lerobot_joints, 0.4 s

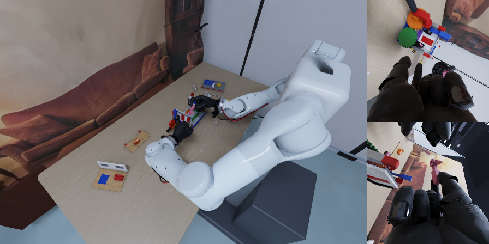R joints -80 -59 34 -97 3 -12 -36, 417 46 233, 16 88 44, -98 8 20, 12, tips 13 -137 185, 8 -159 187, -6 -136 119, 4 -135 105, 26 -135 103. L joints 47 -39 -16 -67 107 2 79, 401 137 123, 16 -52 -84, -21 -85 48, 27, tips 16 134 191, 19 172 188, -2 143 106, 14 142 90, 40 133 86. Camera 75 610 843, 39 -54 -75, -81 -59 0
{"right_j1.pos": -80.2, "right_j2.pos": -59.3, "right_j3.pos": 33.8, "right_j4.pos": -97.4, "right_j5.pos": 3.3, "right_j6.pos": -11.8, "right_j7.pos": -36.3, "right_grip.pos": 14, "right_thumb_x.pos": 13.0, "right_thumb_y.pos": -137.1, "right_thumb_z.pos": 184.9, "right_index_x.pos": 8.4, "right_index_y.pos": -158.8, "right_index_z.pos": 186.7, "right_middle_x.pos": -5.7, "right_middle_y.pos": -135.9, "right_middle_z.pos": 118.9, "right_ring_x.pos": 4.1, "right_ring_y.pos": -134.5, "right_ring_z.pos": 105.0, "right_little_x.pos": 25.6, "right_little_y.pos": -135.4, "right_little_z.pos": 102.9, "left_j1.pos": 47.4, "left_j2.pos": -38.8, "left_j3.pos": -16.5, "left_j4.pos": -67.2, "left_j5.pos": 107.4, "left_j6.pos": 1.6, "left_j7.pos": 79.2, "left_grip.pos": 28, "left_thumb_x.pos": 15.7, "left_thumb_y.pos": 134.5, "left_thumb_z.pos": 191.0, "left_index_x.pos": 18.6, "left_index_y.pos": 172.1, "left_index_z.pos": 188.4, "left_middle_x.pos": -1.5, "left_middle_y.pos": 142.6, "left_middle_z.pos": 105.8, "left_ring_x.pos": 14.1, "left_ring_y.pos": 142.3, "left_ring_z.pos": 89.9, "left_little_x.pos": 39.5, "left_little_y.pos": 133.2, "left_little_z.pos": 86.0}

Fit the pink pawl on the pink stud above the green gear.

{"right_j1.pos": -76.5, "right_j2.pos": -59.8, "right_j3.pos": 31.9, "right_j4.pos": -98.9, "right_j5.pos": -7.3, "right_j6.pos": 2.1, "right_j7.pos": -33.1, "right_grip.pos": 0, "right_thumb_x.pos": 12.9, "right_thumb_y.pos": -137.1, "right_thumb_z.pos": 185.0, "right_index_x.pos": 8.4, "right_index_y.pos": -158.9, "right_index_z.pos": 186.7, "right_middle_x.pos": -5.7, "right_middle_y.pos": -135.9, "right_middle_z.pos": 118.9, "right_ring_x.pos": 4.1, "right_ring_y.pos": -134.5, "right_ring_z.pos": 105.0, "right_little_x.pos": 25.6, "right_little_y.pos": -135.4, "right_little_z.pos": 102.9, "left_j1.pos": 45.4, "left_j2.pos": -38.6, "left_j3.pos": -12.9, "left_j4.pos": -67.9, "left_j5.pos": 121.6, "left_j6.pos": 8.1, "left_j7.pos": 72.3, "left_grip.pos": 31, "left_thumb_x.pos": 16.5, "left_thumb_y.pos": 135.2, "left_thumb_z.pos": 190.5, "left_index_x.pos": 18.6, "left_index_y.pos": 172.1, "left_index_z.pos": 188.4, "left_middle_x.pos": -1.5, "left_middle_y.pos": 142.6, "left_middle_z.pos": 105.8, "left_ring_x.pos": 14.1, "left_ring_y.pos": 142.3, "left_ring_z.pos": 89.9, "left_little_x.pos": 39.4, "left_little_y.pos": 133.3, "left_little_z.pos": 85.9}
